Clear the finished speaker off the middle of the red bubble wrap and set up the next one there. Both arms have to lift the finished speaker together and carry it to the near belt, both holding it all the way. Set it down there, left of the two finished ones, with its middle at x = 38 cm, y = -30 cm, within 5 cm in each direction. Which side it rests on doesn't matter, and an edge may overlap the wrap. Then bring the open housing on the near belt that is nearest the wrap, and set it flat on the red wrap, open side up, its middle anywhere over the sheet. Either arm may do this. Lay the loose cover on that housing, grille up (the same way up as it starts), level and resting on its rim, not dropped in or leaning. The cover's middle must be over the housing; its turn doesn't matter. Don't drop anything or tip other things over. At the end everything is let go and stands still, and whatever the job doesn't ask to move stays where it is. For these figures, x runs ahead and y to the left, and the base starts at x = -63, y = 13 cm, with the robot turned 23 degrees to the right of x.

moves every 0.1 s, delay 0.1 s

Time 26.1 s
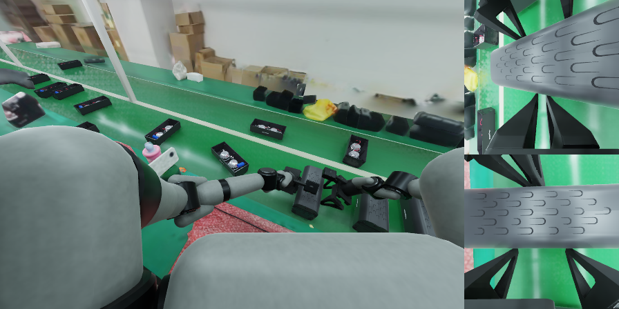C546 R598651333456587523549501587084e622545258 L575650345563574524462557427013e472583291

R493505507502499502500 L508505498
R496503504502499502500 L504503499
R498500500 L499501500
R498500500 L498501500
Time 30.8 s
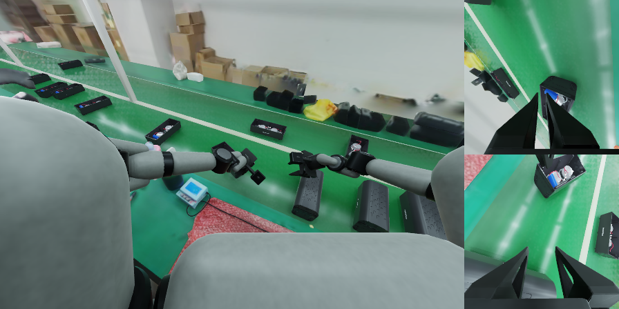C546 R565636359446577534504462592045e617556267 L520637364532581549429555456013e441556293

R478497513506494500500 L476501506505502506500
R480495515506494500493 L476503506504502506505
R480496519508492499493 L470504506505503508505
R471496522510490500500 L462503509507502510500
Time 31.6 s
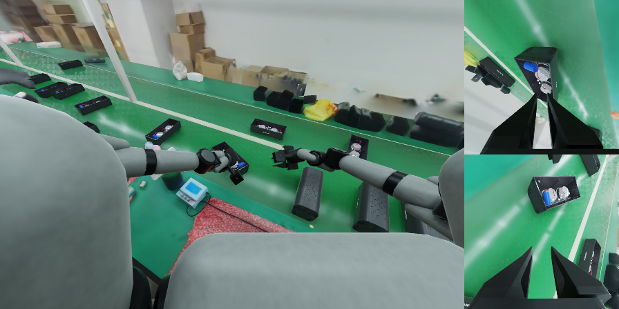C546 R549638370442573536484446583029e607568276 L500638370521578559419547466017e436551290

R468495520509490500493 L485508496
R469495524510490499493 L495504498
R471494522509491500500 L500503497
R470493520509491500493 L500503497
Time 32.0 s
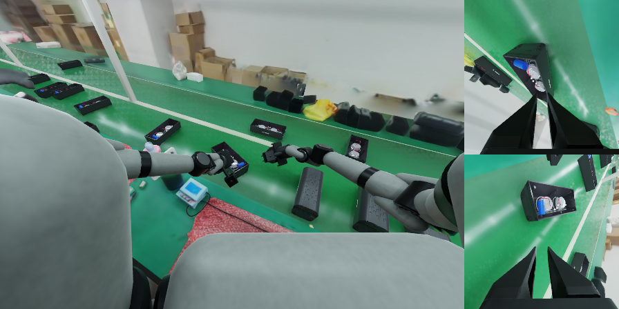C546 R536638378437569535471437572019e597573284 L495640369519578560417546467017e434550289

R474493519509492500493 L501503497
R475493518508493501500 L501503497
R478493515507494501500 L501503498
R486494510505497500500 L501502499
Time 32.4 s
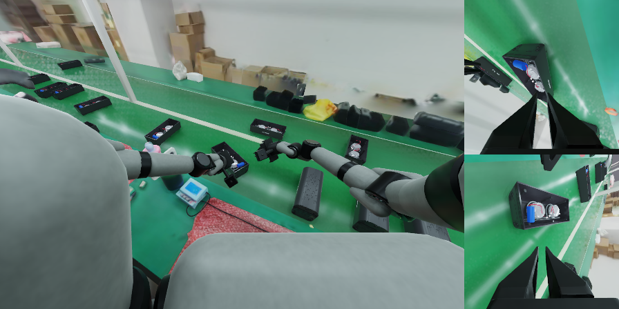C546 R529639384435567535464432563012e588575290 L495640369519578560417545467017e434550289

R488495506503498500500 L500501499
R490498505503498500500
R490499504503498501500
R490498504503498501500
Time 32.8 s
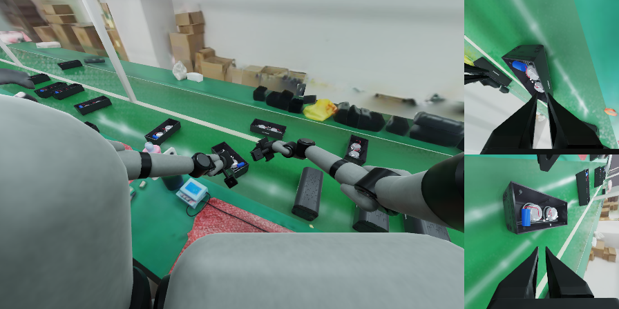C546 R525639386434567536461430560012e584575293 L495641369519578560417545467017e434550289

R492497504502498501500
R493497504
R493496504503499501500
R492496503503498501500
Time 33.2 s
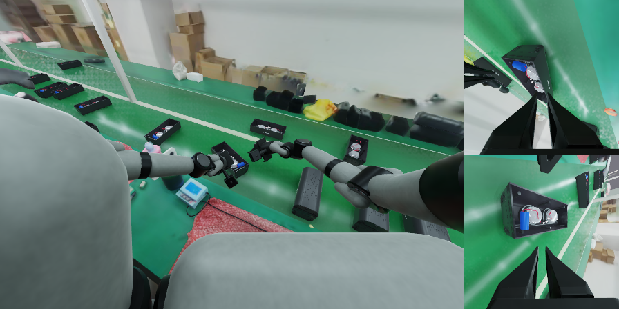C546 R523640386434566535461429558012e581575294 L495641369519578560417545467017e434550289

R493498503
R496497503
R497494503
R498494503
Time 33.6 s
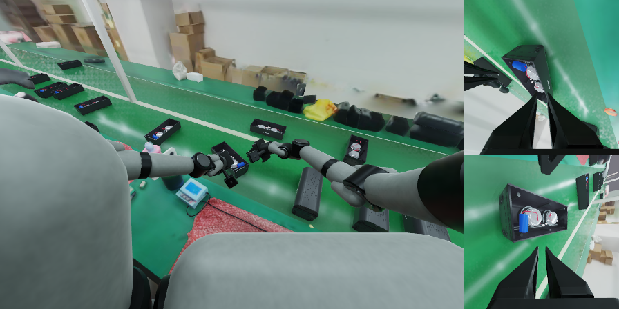C546 R522641386433566535460429557012e579575295 L495641369519578560417545467017e434550289

R498495502
R498495502
R499496502
R499497501
hold
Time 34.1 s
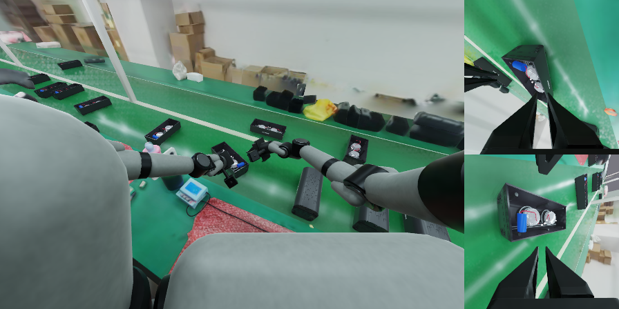C546 R521640387433565536460428557012e579575295 L495641369519578560417545467017e434550289

hold
hold
hold
R499512500 L498511500
R496523500 L497523500500499500500
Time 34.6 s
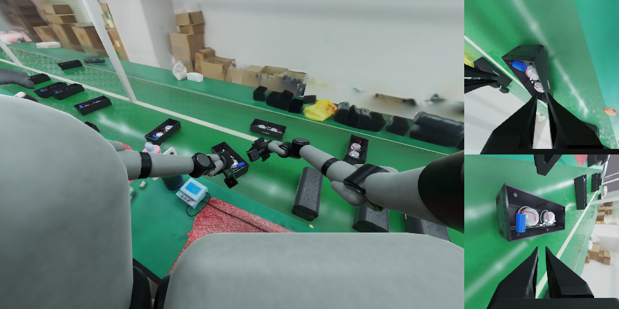C546 R521640387433565536460427556012e578575296 L495641369519578560417545468017e435551289

R493532498500499500500 L498533499
R489533496 L502534500
R482524491 L508522504
R482519490 L509514508
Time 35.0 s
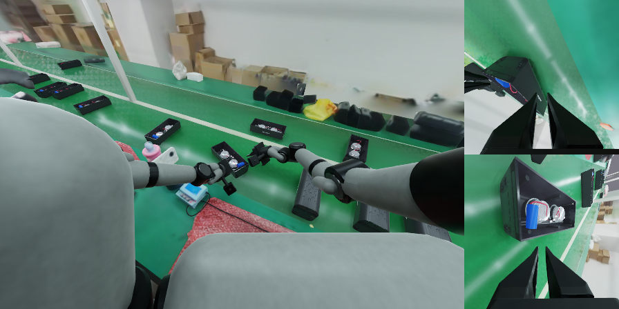C546 R521649388433565537460427555012e568575299 L493653367518579559417544466017e437558289

R490511492 L510506508
R500500500 L500500500 B500500500
R500500500 L500500500
R499503499 L499500502
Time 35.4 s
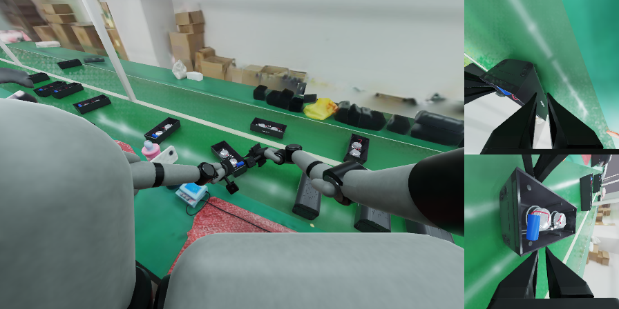C545 R516646389432564537461426555012e566574301 L493651371518578560417545467017e437557293

R498504498 L500500502
R500504498
R500504498
R500504499
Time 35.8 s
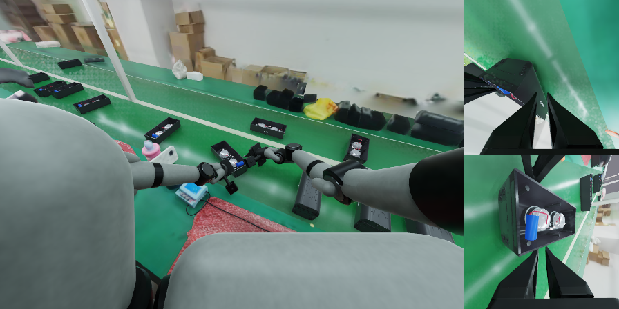C545 R516646389432564536460426555012e566574301 L493651371518578560417545467017e437557293

R501504499
R501503499
R499503498
R500503498
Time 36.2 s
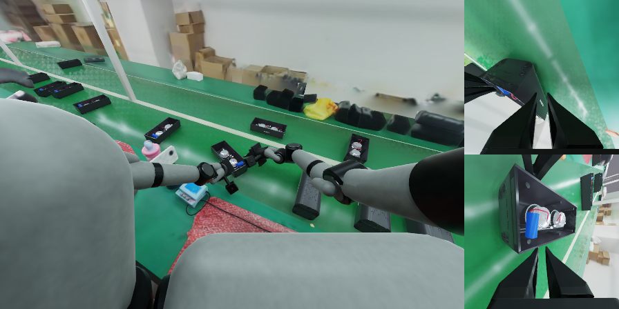C545 R516646389432564536460427555012e566574301 L493651371518578560417545467017e437557293

R500502499
R501502500
R501502500
hold
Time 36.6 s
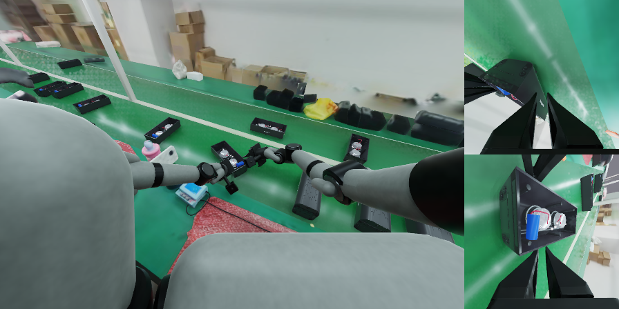C545 R516647389432564536460427555012e566574301 L493651371518578560417545467017e437557293

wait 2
R503502499
R506503498
R505503498
R503504497
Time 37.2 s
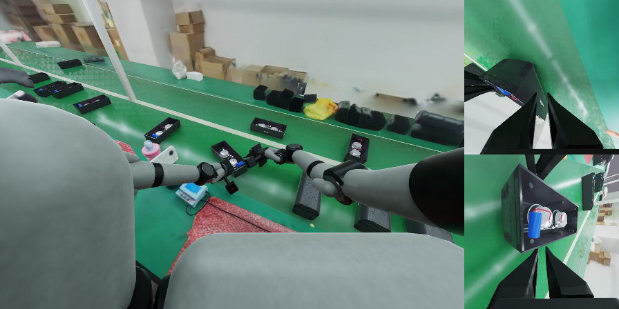C545 R517647389433565536460427556012e566574301 L493651371518578560417545467017e437557293

R500504498500499500500
R500503500
R498503500
R494505498
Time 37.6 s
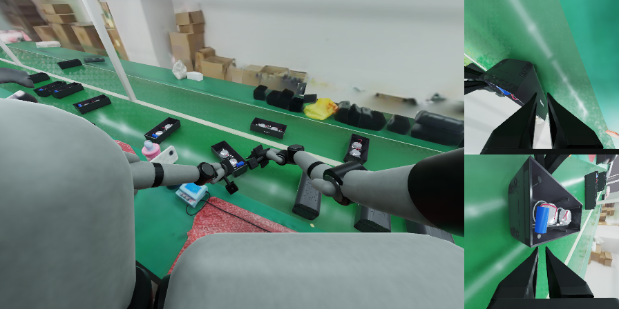C545 R519649388434566536459428555012e566575301 L493651371518578560417545467017e437557293

R496505498
R497503499
R497500501
R497499501
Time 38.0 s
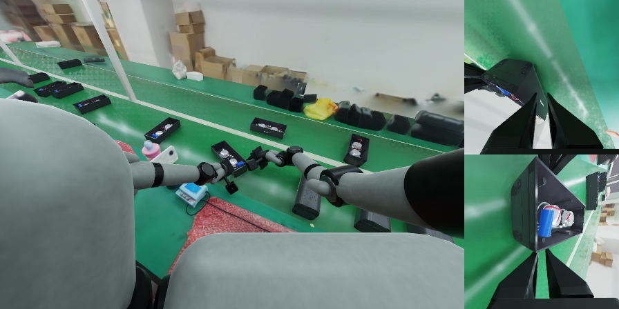C545 R519651388433566536459428556012e564576300 L493651371518578560417545467017e437557293

R496499500
R497499500
R498499500
hold
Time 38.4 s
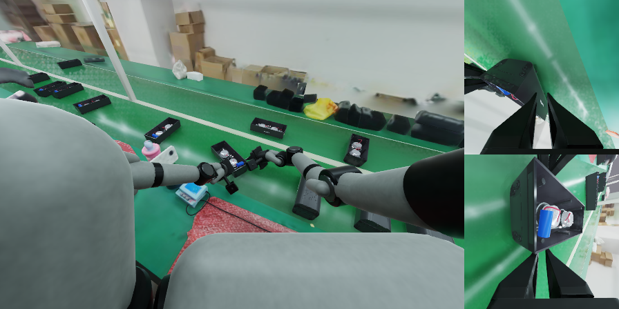C545 R518651388433565535459428556012e563576300 L493651371518578560417545467017e437557293

hold
R502501501
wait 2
R498501499 L503502501
R495501496 L504502502
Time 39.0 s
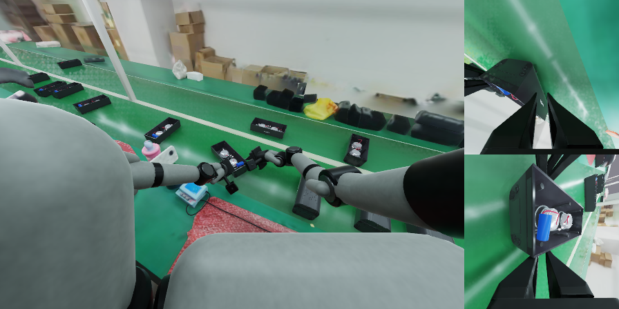C545 R517651387432565535459427555012e564576300 L493651372518578560417545467017e437557293

R494501495 L506501502
R495501495 L506502501
R492501494 L508502502500499500500
R490502492 L511501502
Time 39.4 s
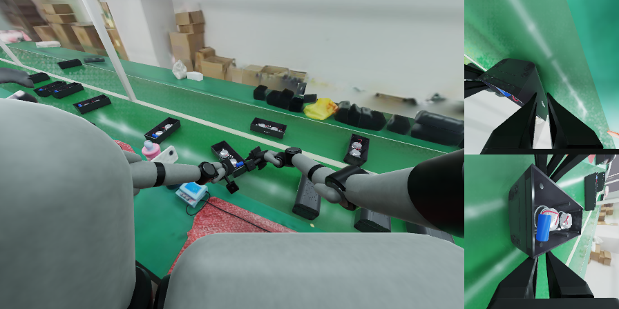C545 R516650387434565537460427555012e568576299 L494651372517578560417544466017e438558293

R491503491 L511500500
R492504491 L510499499
R494505486498501501500 L511498496501504498500
R497505482498503501500 L512497493501507498500
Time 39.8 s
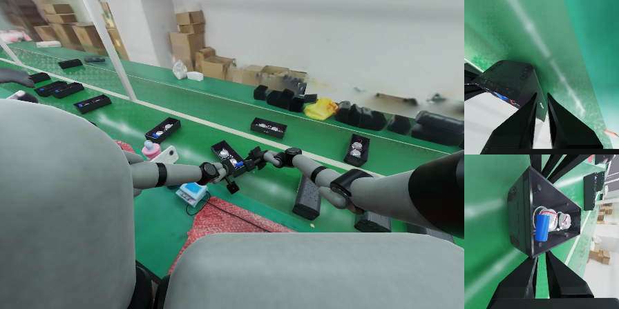C545 R516649386435565539461427556012e573578295 L493653372516579559417543465017e438558293

R501507474497505501500 L514497488501510498500
R506510470497507500500 L518495486501512498500
R506510468497507501500 L518494484501513498500
R506510468497507502500 L518494484501513498500
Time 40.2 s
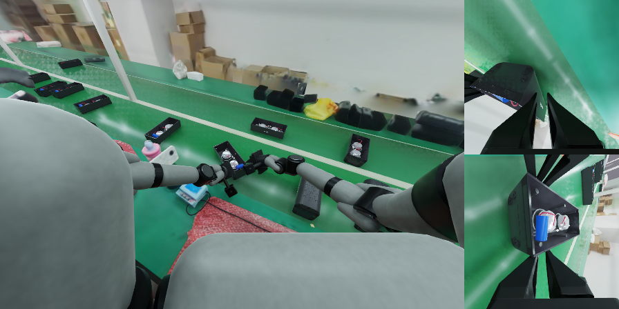C545 R519648379438564546469426560012e584582285 L495653367523579557413543475017e436556293

R503509469497506502500 L517495485501513498500
R501508472497504502500 L515495487501512498500
R498507476497502502500 L515496489501509498500
R496506479498502502500 L514496490501507498500
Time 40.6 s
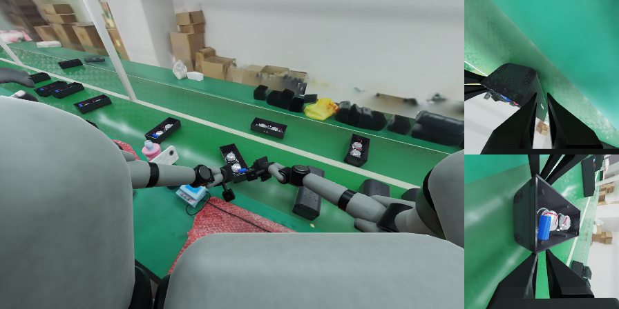C545 R522649372442563551475427563012e592583278 L497652363529579554411543486017e435554292

R496506481498502502500 L514496491500507498500
R495507482497501502500 L513496491500507497500
R494507483497500502500 L513497492500506497500
R494506484498500502500 L513498492500505498500
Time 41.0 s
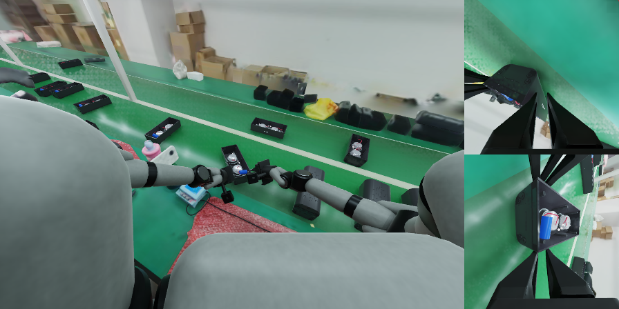C545 R523649368443563553479426564013e595583274 L498652361533579552410544492017e435553292

R493506486 L513498493500505498500
R493507486497499502500 L513498493500505498500
R493506485497498503500 L513498492500505498500
R494506485497498503500 L513498492500505498500
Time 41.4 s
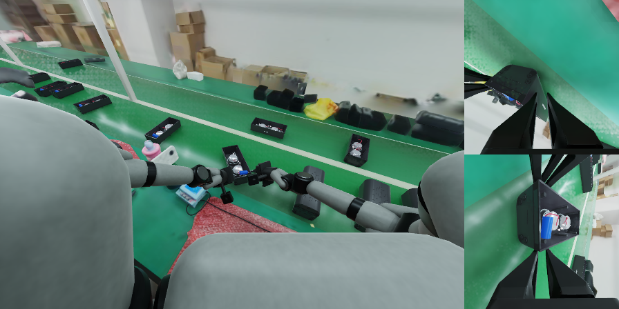C545 R524649367443562554481426565013e596583273 L498652360534579551410543494017e435553292

R493506487497498502500 L512498493500504498500
R492506489498498502500 L512498494500503498500
R492505490498498501500 L512498494500503498500
R492505490498498501500 L511498494500503498500
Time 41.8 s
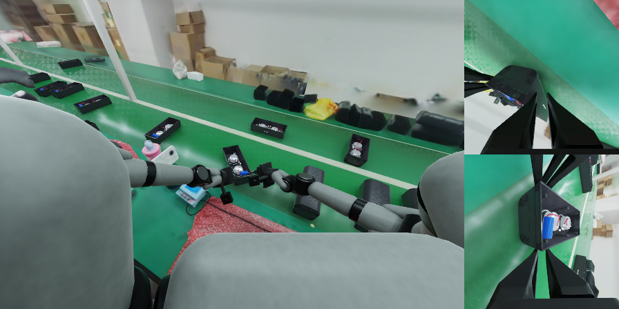C545 R524649366442562554482426565013e596583272 L498651360535579551410543495017e435553292

R492505490498498501500 L511499494500503498500
R491505491498498501500 L511499495500502498500
R491505492498498501500 L510499496
R492505492498498501500 L510499497
R492505492498498501500 L510499497
R492505492 L509499497
R492504492 L509498498
R492504492 L509498497
R492505492 L509499497
R492505492 L510499497
R492505492 L510499498
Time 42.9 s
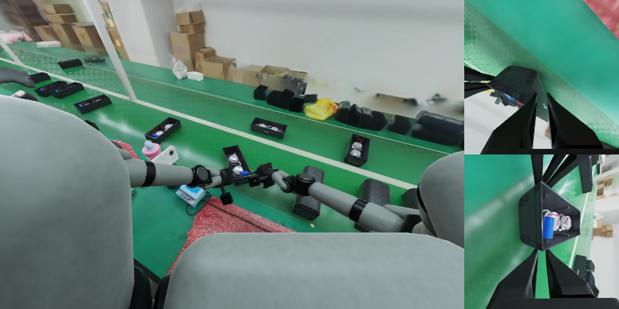C545 R524649365442562554482426565013e597582273 L498651359536579550410543496017e434552292

R492504492 L510499498
R492504492 L509499498
R501504496498498501500 L503498496
R509503500497498501500 L497498494
R507503511493498499510 L491498501
R503502523490499497510 L485499512501499501500
R497496532490499498519 L479502523502497504500
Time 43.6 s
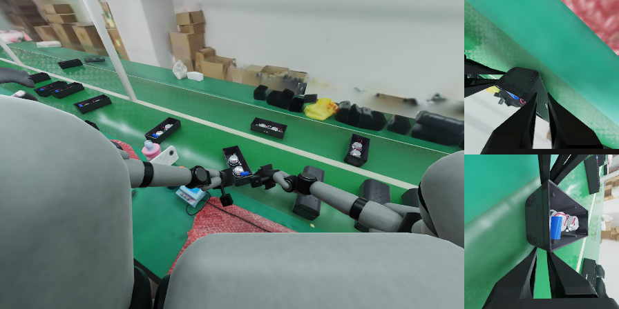C545 R525654365441568543479435573021e594582276 L499650357540578548411546499017e434552292

R495492536491499498514 L477503531503496505500
R496494534490500497520 L480502533503496504500
R495496529491500498513 L482503529502496504500
R496494522495500499507 L484503520502497503500
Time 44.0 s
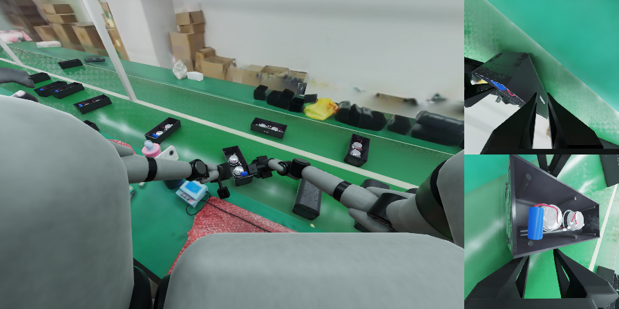C545 R523653374442575532476447581043e587581285 L495650367536578552410543498017e436552293

R498495519496500499514 L485504515501497503500
R500497518495500499514 L484505515501497503500
R501496518496501499507 L484504517501496503500
R499494517497500499500 L485504513501497503500
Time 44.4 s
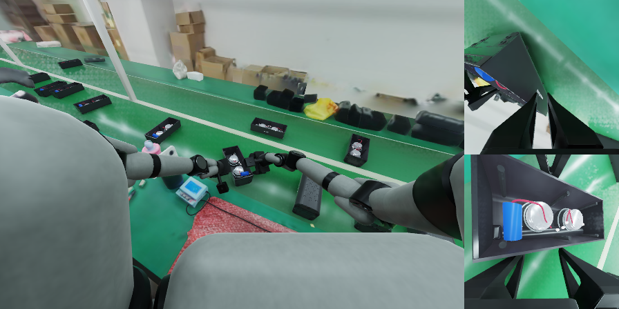C545 R521654379443578525475455586060e580579291 L494650373534577554409542498017e439553295

R500496514498500498500 L486505510500497503500
R502497510 L486505507500497502500
R502496509499501499507 L486504507500497502500
R505498510498501499507 L485505507500497502500
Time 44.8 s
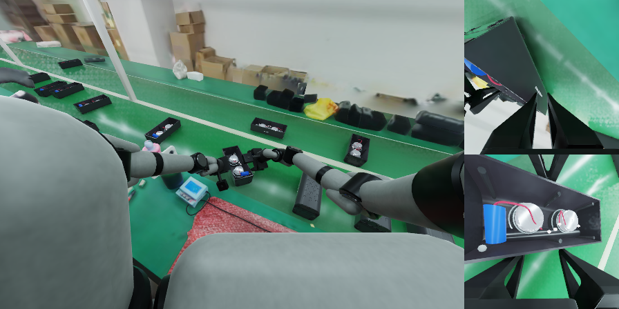C545 R520653382444580521474459587062e574577295 L493650376533577554409541497017e440554296

R504497512 L485504508501497502500
R501496512499500499500 L486504508501497503500
R501497510 L486504509500497503500
R501496508 L486503508500497502500
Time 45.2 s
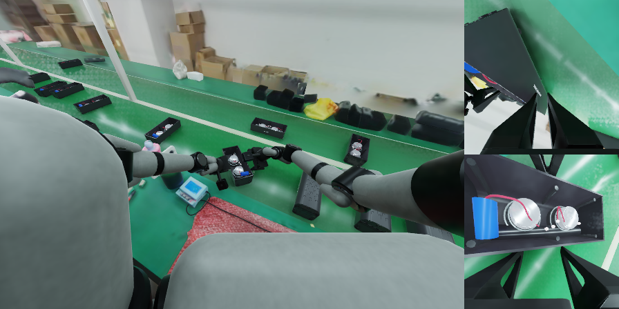C545 R520654384444581518473461588066e571575298 L493650377533577555409541497017e441554296

R502496506 L486504505500498502500
R504498505 L486505503500498502500
R505498505 L486504503500497502500
R505498505 L487504503500497502500
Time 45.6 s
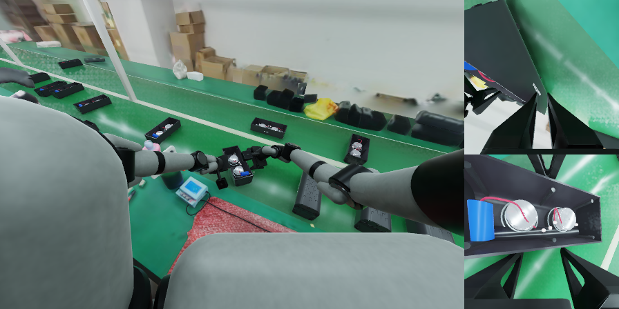C545 R520653385444581518473461588066e569575299 L492650378533577555409541497017e441555297

R503498504 L487504503500497502500
R503500502 L489503503
R502501501 L492502502
R502502501 L494502501
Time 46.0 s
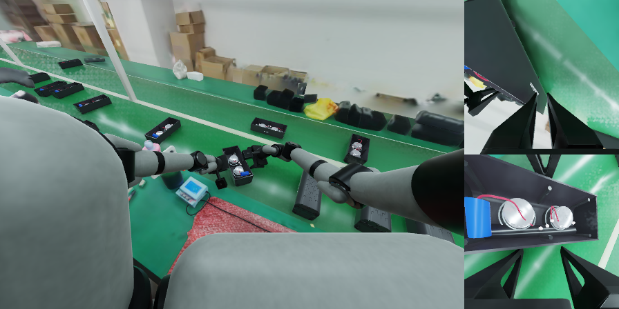C545 R520652386444581519473461588066e569574299 L491650378532577555409540496017e441555297

L496502501
L498501501
R498500500
hold
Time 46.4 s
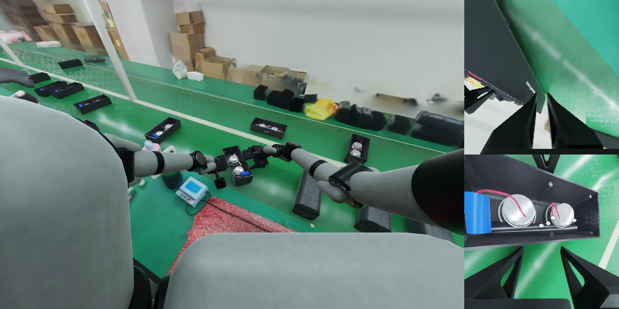C545 R521653386445581519473461588066e569574299 L490651379531577555408540496017e441555297

hold
R494499498499499500500 L504501498501499500500
R490497497498497501500 L507501495500498500500
R492497498 L508501494
R494499499 L510501496
R495501498 L508502499
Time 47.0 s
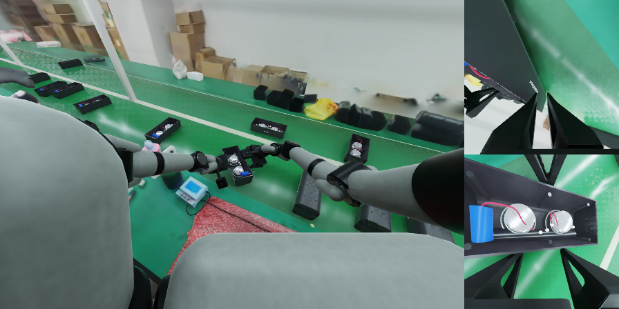C545 R518651385444581516471462588066e568574300 L491650379529577557408539494017e441555296

R496501498 L508502499
R494501498 L510501499
R493501497 L509502499
R492501497 L509502500
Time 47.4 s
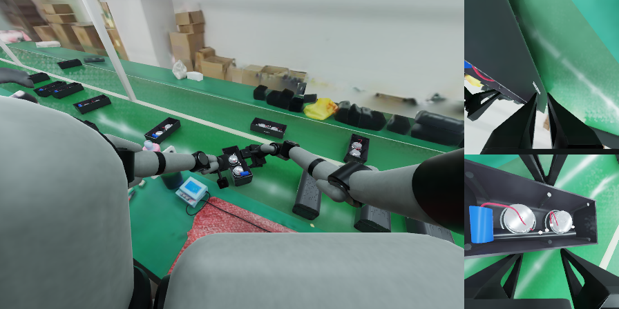C545 R518651385445582516471463588066e569574300 L492650379529577557408539494017e441555297

R491502496 L511502500
R490502496 L513502499
R488502495 L514502498
R488502495 L514501498
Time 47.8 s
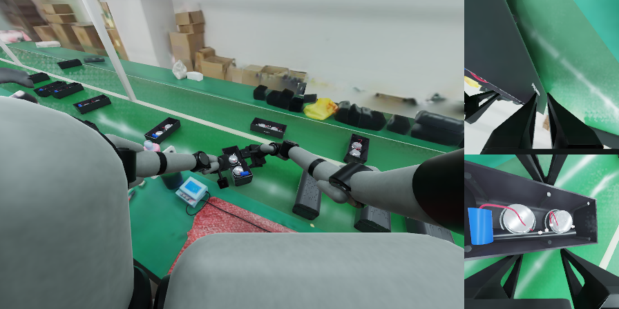C545 R518651385446582517472463588066e569574299 L492651379527578556408538493017e442555297

R489501496 L513501498
R489502495 L512500498
R489502495 L512500498
R489501496 L512500498
R489502495 L511500498
R489501496 L511501498
R489501496 L511500498
R490501496 L511500498
R489501496 L511500498
R489501495 L511500498
R490502495 L511500498
R490501496 L511500498
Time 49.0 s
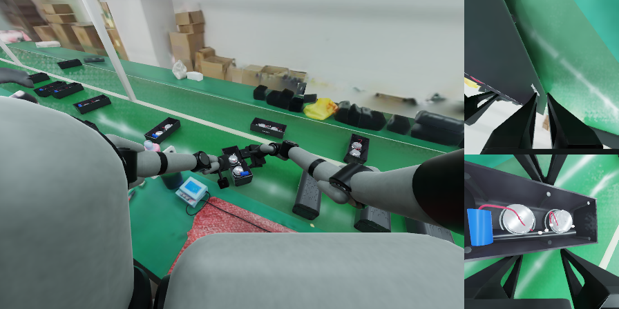C545 R518651385446582517472463589066e570574299 L492651379527578556408537492017e442555297

R489501496 L511500498
R490502495 L511500498
R489499495 L512498499
R488496495 L512495499
R489488496 L512487498
R490481496 L514478498
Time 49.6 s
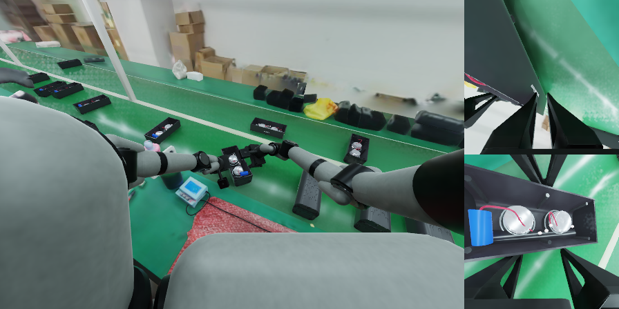C545 R517650385446582517472463589066e571574298 L491651379526579556407537491017e442554297

R491472492 L515466495502503498500
R492466487501500502500 L515460491502503497500
R493475476501501502500 L515469480502505497500
R494487467501502502500 L516481472502506497500
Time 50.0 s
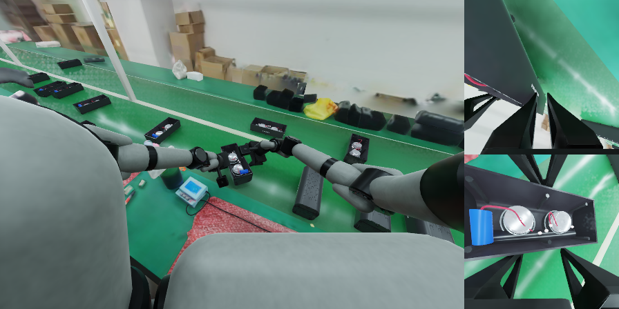C545 R517641380446582517473464589066e581573294 L491642375525579556407536491017e436548295

R493495464 L516489469501506497500
R493499461500502502500 L516492467501506497500
R493496463500503502500 L515492467501506497500
R492494464501502503500 L515490468502507497500
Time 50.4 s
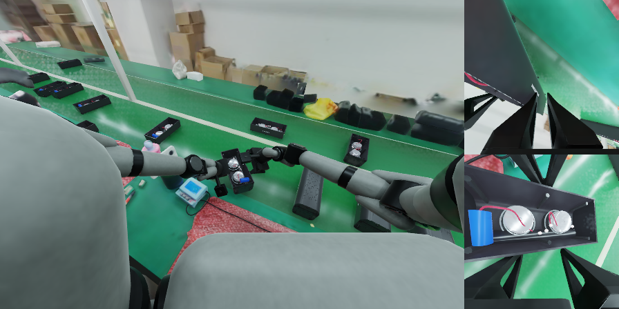C545 R517640364448583520477464590066e594572285 L491641360528580554407536495017e430542289

R492494464501502503500 L515491467502507497500
R492495464501502503500 L515492467501507497500
R492495467500502503500 L515493469501506497500
R492494481 L516492482501505496500
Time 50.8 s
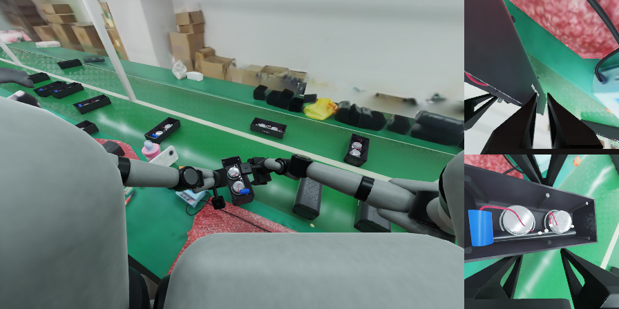C545 R517640351449583522481464591066e600570279 L491641347530579553407536500017e426540285

R492494485 L516491486501505497500
R492494484501500502500 L516491486502505497500
R491495482501500502500 L515492483501505497500
R490495484 L514493485501504497500
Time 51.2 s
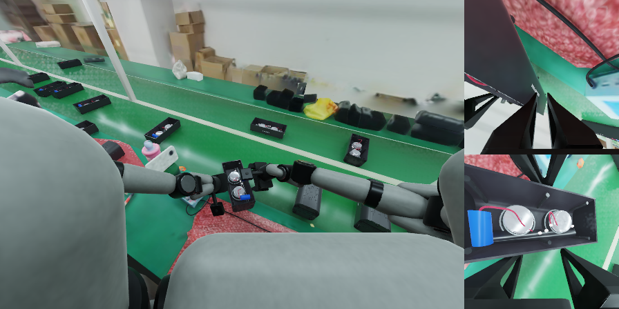C545 R518640346449583523482464592066e603569277 L491640343531579552407536501017e425538284

R491494489501500503500 L514492489501504497500
R491493491 L515492492501504496500
R491494492 L515493492501504497500
R491495492501500503500 L515493491501504497500
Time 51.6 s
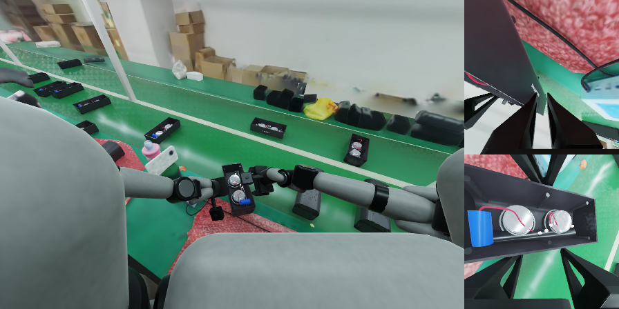C545 R518640342449583523483464592066e605568275 L491640339532580551407536502017e424537282

R490494493 L514493492501504497500
R490494493 L514493493501504497500
R490494493 L514493493502504497500
R490494495 L515493494502503496500
